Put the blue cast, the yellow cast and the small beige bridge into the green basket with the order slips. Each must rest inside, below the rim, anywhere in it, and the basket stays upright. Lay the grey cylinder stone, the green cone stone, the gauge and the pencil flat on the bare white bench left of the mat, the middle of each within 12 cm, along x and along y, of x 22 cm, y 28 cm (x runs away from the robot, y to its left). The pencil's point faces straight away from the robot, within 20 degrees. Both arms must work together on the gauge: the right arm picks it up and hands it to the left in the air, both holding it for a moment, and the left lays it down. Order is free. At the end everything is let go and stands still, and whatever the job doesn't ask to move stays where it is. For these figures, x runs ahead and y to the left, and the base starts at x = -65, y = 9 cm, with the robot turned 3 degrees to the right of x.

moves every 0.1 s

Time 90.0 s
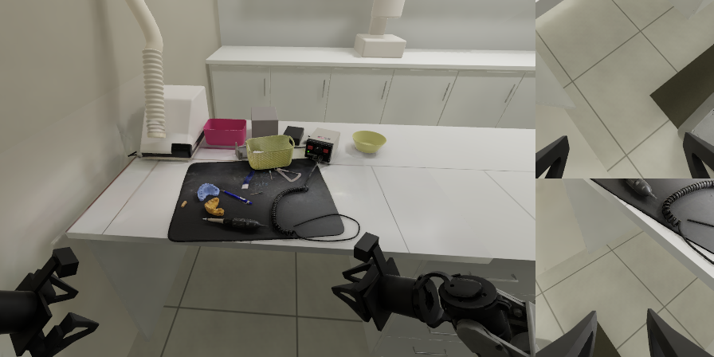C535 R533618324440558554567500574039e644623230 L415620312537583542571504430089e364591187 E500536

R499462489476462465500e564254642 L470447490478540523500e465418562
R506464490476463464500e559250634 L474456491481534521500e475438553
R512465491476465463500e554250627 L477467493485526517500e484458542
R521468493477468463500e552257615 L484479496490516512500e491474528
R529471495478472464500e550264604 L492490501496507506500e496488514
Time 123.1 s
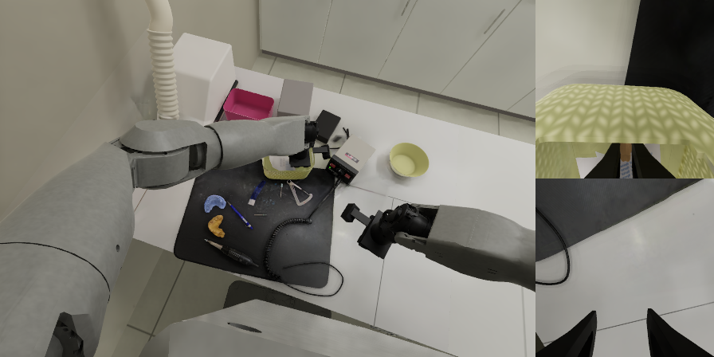C566 R570687288492600505558500581039e655581234 L528716360500600500504500400009e450610306 E514566

L500506499
L500503499
hold
hold
hold
L500500500500501500514
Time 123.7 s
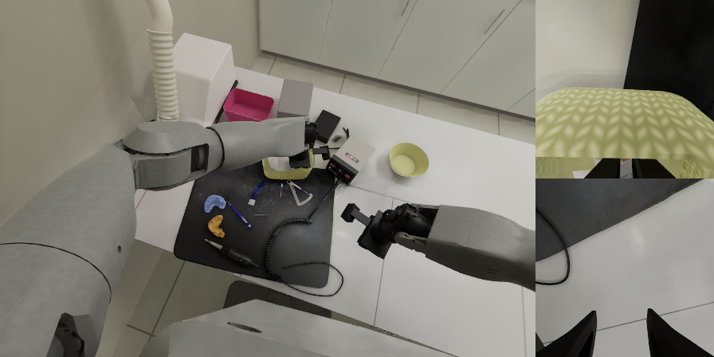C566 R570687288492600505558500581039e655581234 L529717360500600500504500400009e450611306 E514566

L500499500500501500512
L500490500500501500509
L500481501
L500468501
L496458506
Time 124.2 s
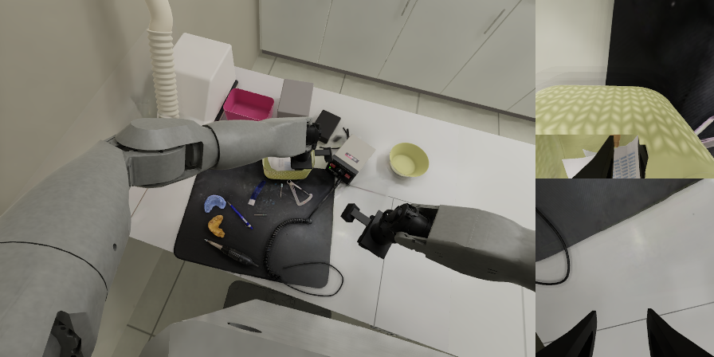C566 R570687288492600505558500581039e655581234 L529712357500600499501499400019e446608308 E514566

L491452501
L488450496501500498500
L481457485501501497500e462446526
L475462478501501497500e458449519
L472471475501501497500e456466506
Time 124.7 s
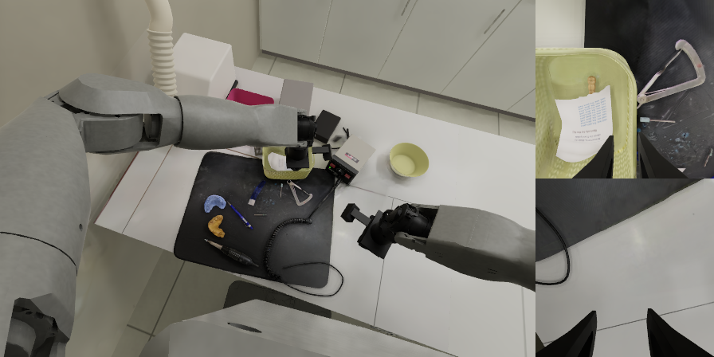C566 R570687288492600505558500581039e655581234 L524695347504600498500498400019e431592315 E514566

L474481476501501496500
L476493476501500497500
L481500479
L482505475499500498500
L482506475500501497500
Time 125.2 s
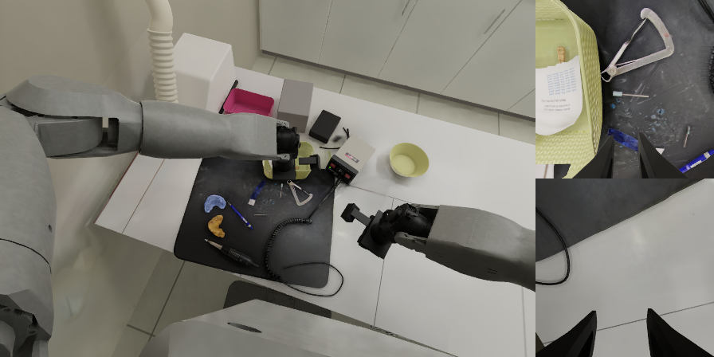C566 R570687288492600505558500581039e655581234 L515693338508600501499501400019e418590312 E514566

L477508467498501497500e467515474
L483505481e476514478
L482512478499500499500e479515478
L480518473499500498500
L480520471499501498500
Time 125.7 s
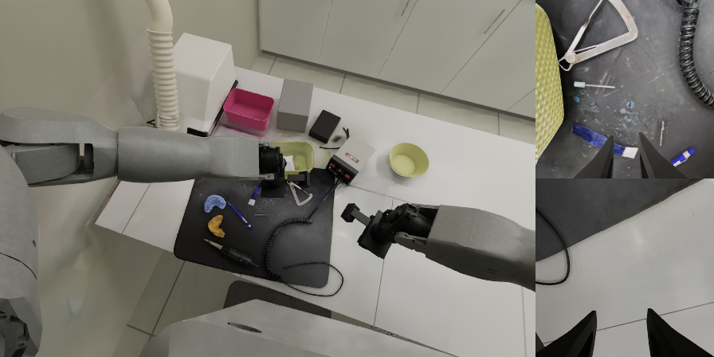C566 R570687288492600505558500581039e655581234 L508698325514599500497500400019e407597301 E514566

L484514481
L489511488500500499500e489509485
L494509492e491511484
L493511489
L489513486498501500500
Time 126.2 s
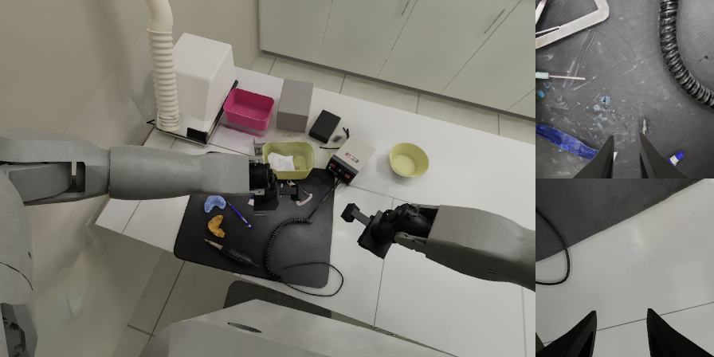C566 R570687288492600505558500581039e655581234 L504704320516599500497501400019e402601295 E514566

L492509490
L495504498e495505490
L497503500e495506490
L495506495500500499500
L493507493
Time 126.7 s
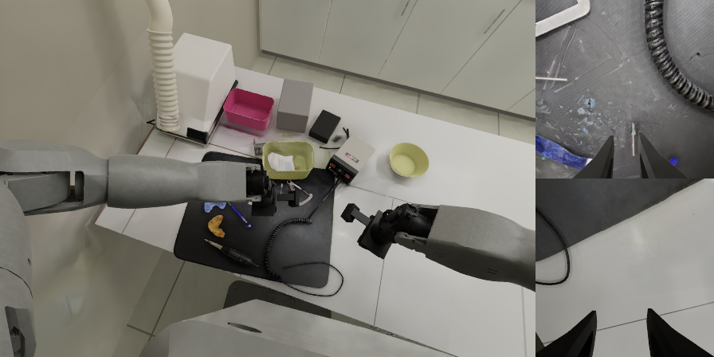C566 R570687288492600505558500581039e655581234 L503708315518598499495500400019e401604291 E514566

L493506495
L496503500
L497500501
L498499502
L499498502
L499498502
L499498502
L499498502
L498498502
L499498501
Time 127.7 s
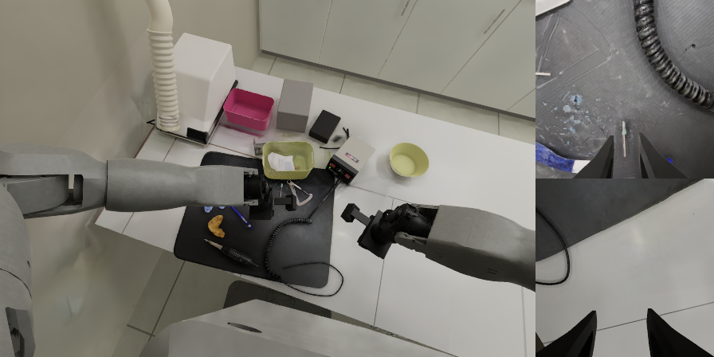C566 R570687288492600505558500581039e655581234 L501710314517599498495499400019e400604290 E514566

hold
hold
hold
L498502500500500500510
L497504500500500500510
L498504500500500500506
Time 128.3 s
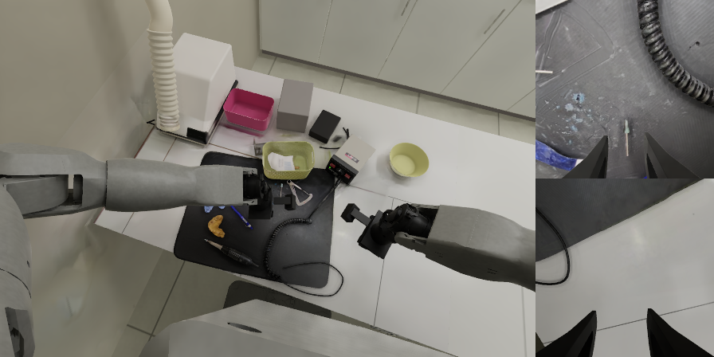C566 R570687288492600505558500581039e655581234 L501710315517598499495500400028e400604290 E514566

L498505499
L499507498
L500506499e500506493
L500506498e501507492
L501508494
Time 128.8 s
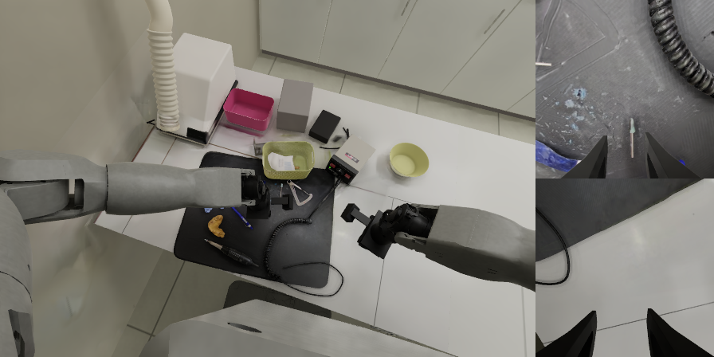C566 R570687288492600505558500581039e655581234 L499713316517599500496501400029e400606288 E514566

L502506496
L503506498
L503506498
L503505498
L502506497
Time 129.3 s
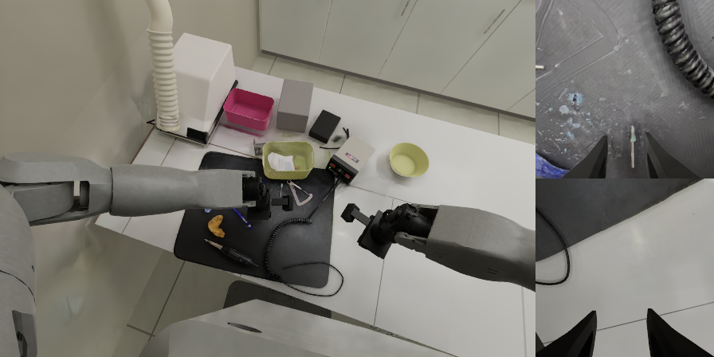C566 R570687288492600505558500581039e655581234 L500716316517599500496500400029e401607288 E514566

L503507497
L502506497
L503506497
L503506497e503507494
L503505497e502507494
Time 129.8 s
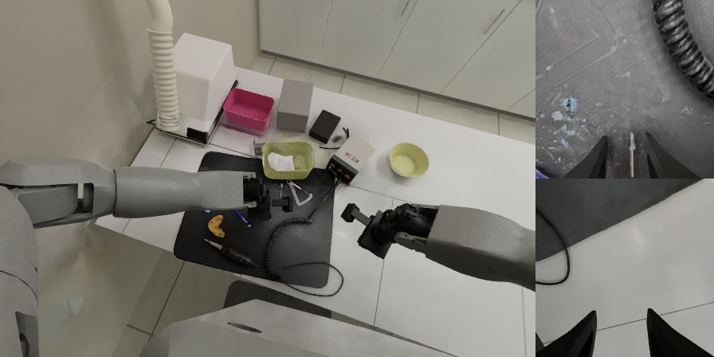C566 R570687288492600505558500581039e655581234 L500718316517599499496499400029e402609287 E514566

L500500500
L500500500
L499501499
L499501498
hold
L501500498500500500470
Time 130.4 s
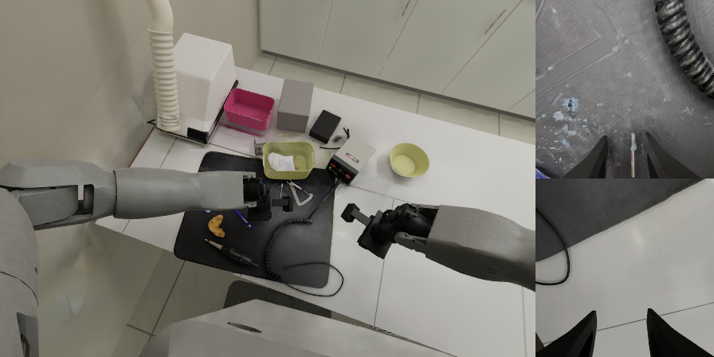C566 R570687288492600505558500581039e655581234 L500718316517599499496500400022e402609286 E514566

L501500498500500500470
L500500497499500500485
L499500497499500500495
L500500497499500500495
L500500497499500500495
L500500498
L499500498
L499500498
hold
L500500498
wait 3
L498493499
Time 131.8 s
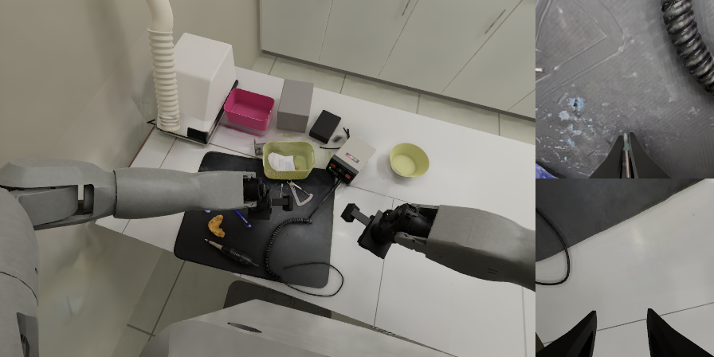C566 R570687288492600505558500581039e655581234 L500718317517599500496501400005e401609286 E514566

L496486500
L490478505
L483472518
L473469527503500501495
L467466533504500500495
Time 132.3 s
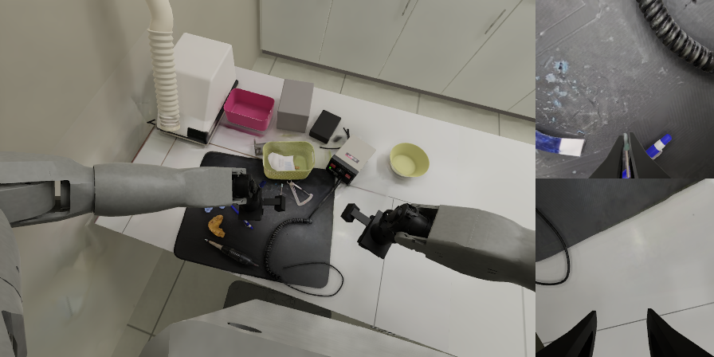C566 R570687288492600505558500581039e655581234 L492711314517598494495495400005e395603286 E514566

L465473535505500500495
L465482532504500500495
L469486529504500500495
L469489528504500500495
L468490529503501500495e485487492
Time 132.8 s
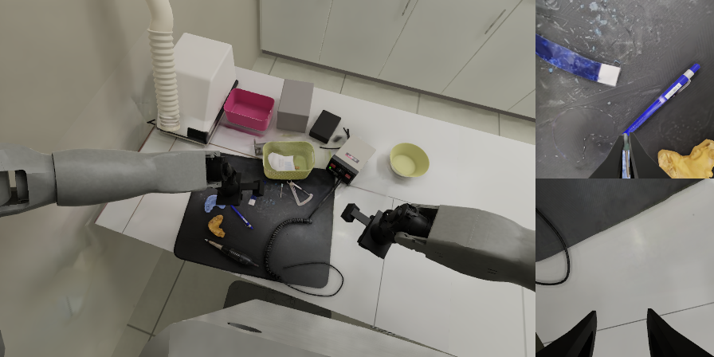C566 R570687288492600505558500581039e655581234 L476705323517598495493496400005e385593285 E514566

L466490531504501500495e486488491
L465493530504500500495
L465495525
L466495525
L468494529504500500495
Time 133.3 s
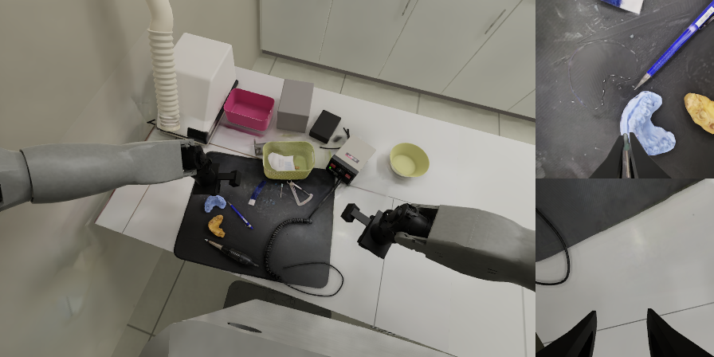C566 R570687288492600505558500581039e655581234 L461705330517598495492496400005e379589281 E514566

L467494531504501500495
L467494530504501501495
L467495530504500501495
L468496529503500500495
L468497529503500500495
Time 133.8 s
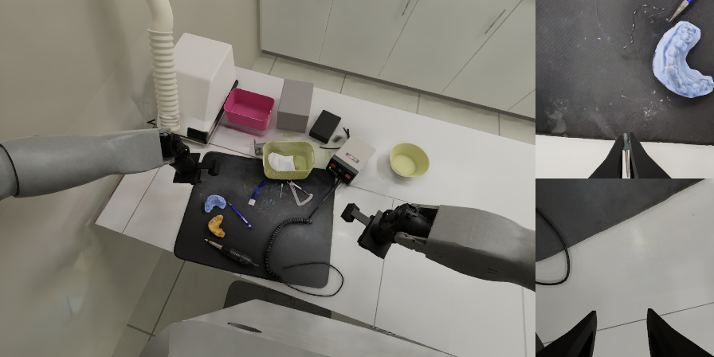C566 R570687288492600505558500581039e655581234 L443706341517598495490497401005e377585280 E514566

L469502529504500500495e499502496
L471507527504501500495e502506497
L477510518
L482512512
L489511512
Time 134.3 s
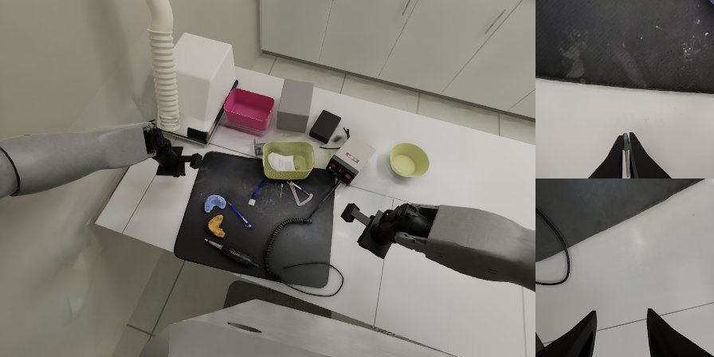C566 R570687288492600505558500581039e655581234 L429711348517599497490499400005e377587279 E514566

L495508515
L499502513
L499502511
L500504510
L502505510
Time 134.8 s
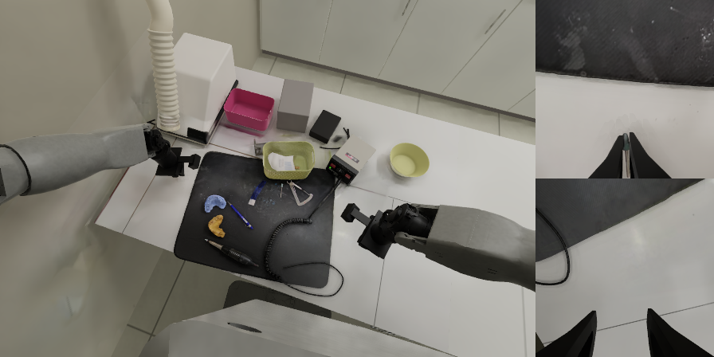C566 R570687288492600505558500581039e655581234 L427715350517598497490498400005e379589280 E514566

L503502509
L503501509
L503502508
L503501508
L504500508
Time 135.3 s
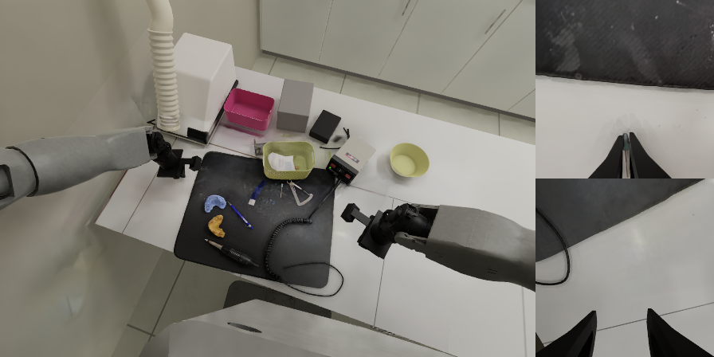C566 R570687288492600505558500581039e655581234 L427718350517598497490498401005e380591280 E514566

L504501509
L504499509
L504497508
L503496508
L503495508
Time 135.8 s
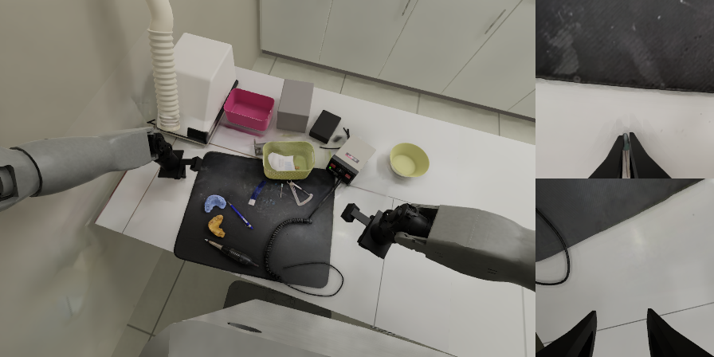C566 R570687288492600505558500581039e655581234 L427719350517599497490499401005e381592281 E514566

L503495509
L502496507
L501497504
L501498502
L500498502
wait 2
L500498500500501500535
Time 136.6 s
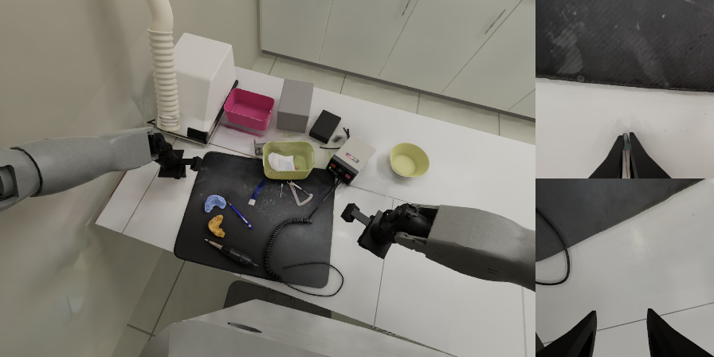C566 R570687288492600505558500581039e655581234 L427719351517599498489500401009e381592281 E514566

L500497500500501500535
L501490501500500500526
L499484501500500500506
L503478496500502501500
L504475494500504502500
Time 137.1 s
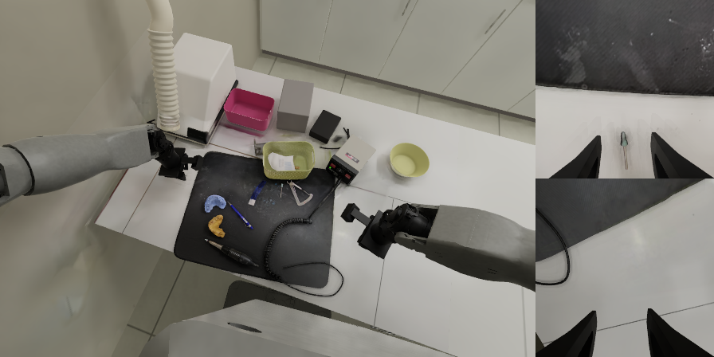C566 R570687288492600505558500581039e655581234 L430714350517599497486500401039e379589280 E514566

L514474487501507502500
L521474484501509502500
L526482478500511503500
L527490479501511503500
L526494481501510502500
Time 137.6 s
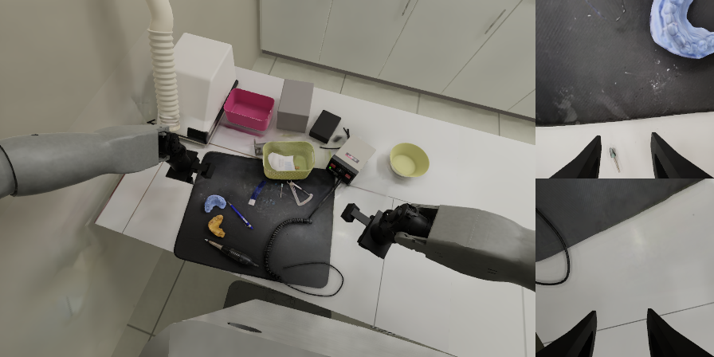C566 R570687288492600505558500581039e655581234 L441705342512599497469501405039e376585280 E514566

L526496480500510502500
L528497479501511503500
L531498480501511502500e506510501
L533499479501511502500e508512500
L531503476501510502500
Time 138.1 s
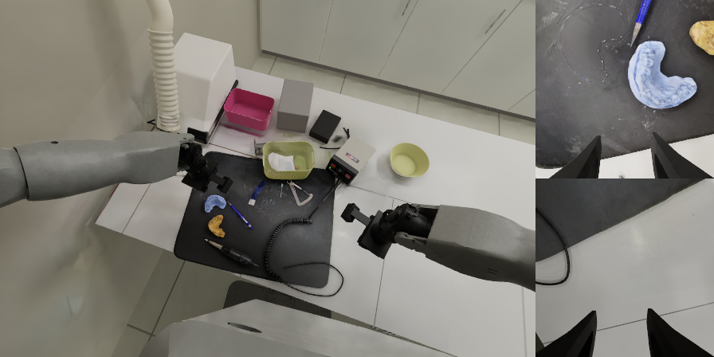C566 R570687288492600505558500581039e655581234 L455703334506600499452502412039e379588281 E514566

L528505473500510502500
L528506473500510502500
L529505478501510502500
L528505480501510502500
L519503487500506501500e508513498
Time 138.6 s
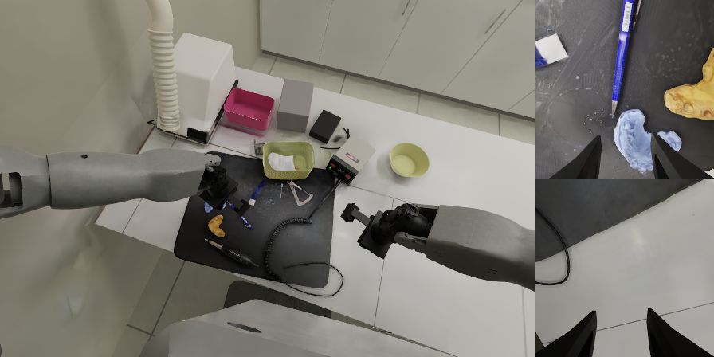C566 R570687288492600505558500581039e655581234 L468707322502600499437500422039e384593284 E514566

L515502491500505501500e506512496
L513504489501505500500
L509508483499505501500
L509505487499503501500
L510502492500503501500
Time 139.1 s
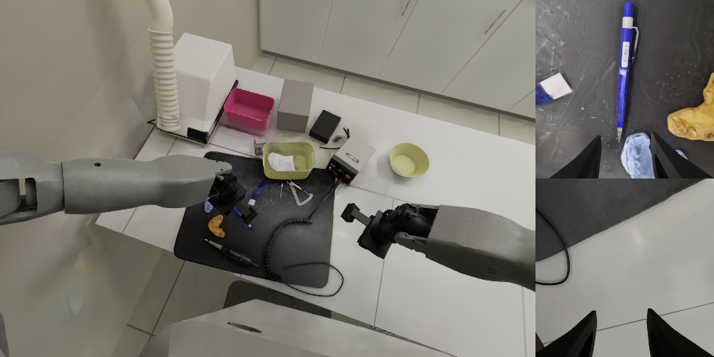C566 R570687288492600505558500581039e655581234 L473709319501600500431500427039e387597283 E514566

L508502493
L506502494500502500500e503507496
L505502494500502501500e502507495
L504504490500502501500
L506503492
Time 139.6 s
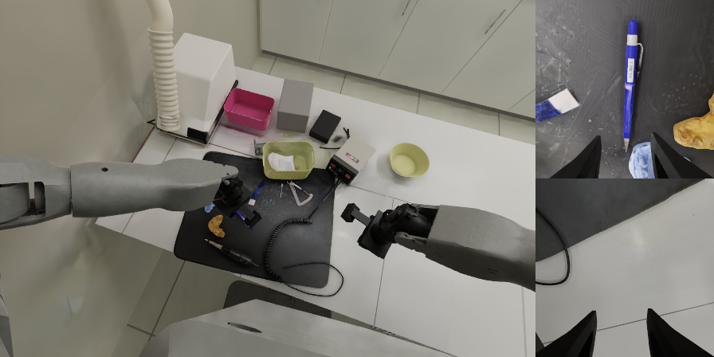C566 R570687288492600505558500581039e655581234 L476709318500600501429501430039e389600283 E514566

L503502494
L500501496
L499500498
L499500498
L500500498
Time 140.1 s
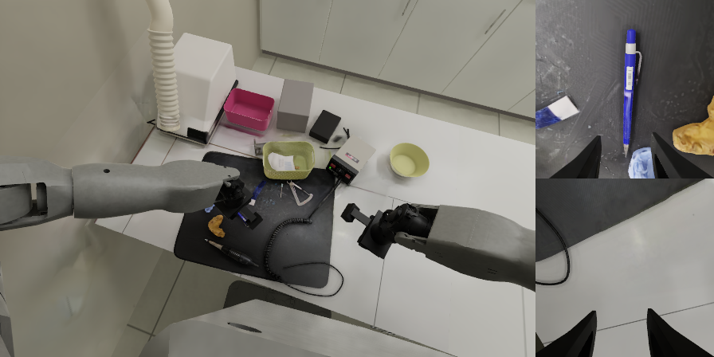C566 R570687288492600505558500581039e655581234 L477710317500600501429501430039e389600283 E514566

hold
hold
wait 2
L501501498500502500493
L502503496500502500493
L503504496
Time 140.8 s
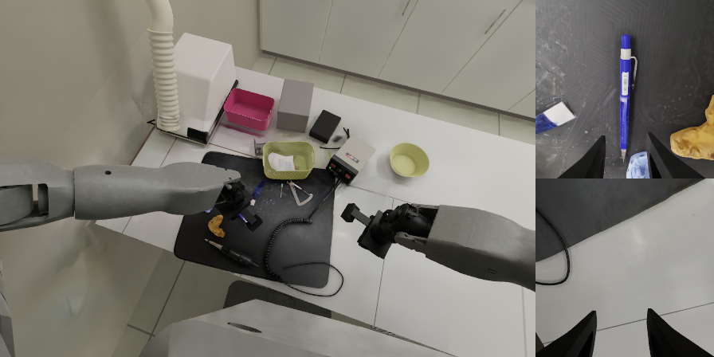C566 R570687288492600505558500581039e655581234 L477711315500600501428500431032e390601283 E514566

L503504497499502500500
L504505497
L503504498
L502505499
L500506499500501500500e501506494
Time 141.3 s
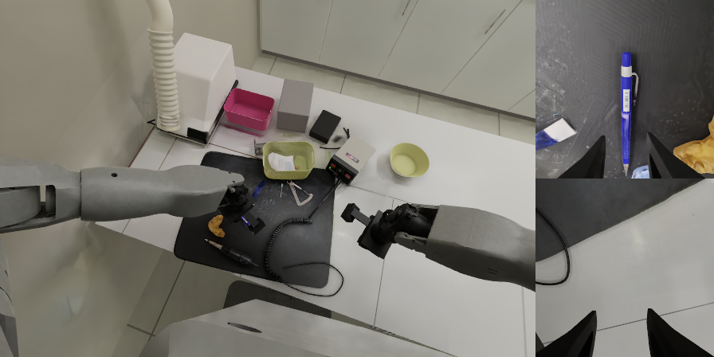C566 R570687288492600505558500581039e655581234 L479713314500600500427500432032e391602283 E514566

L500506499e501506494
L499508496
L500507498
L500505500
L500506500
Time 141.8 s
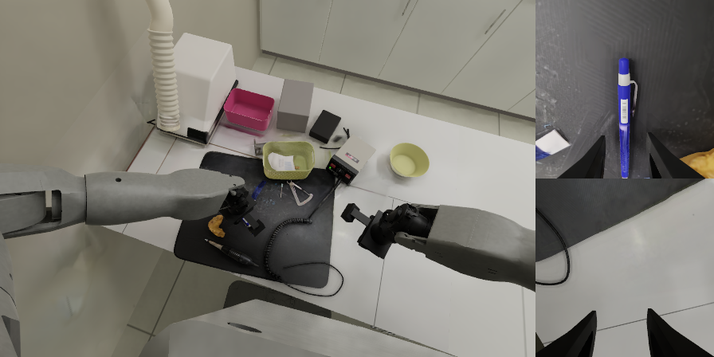C566 R570687288492600505558500581039e655581234 L479716314500600501426500432032e392605281 E514566

L500507500
L500506500
L500506500
L500506500
L499506500
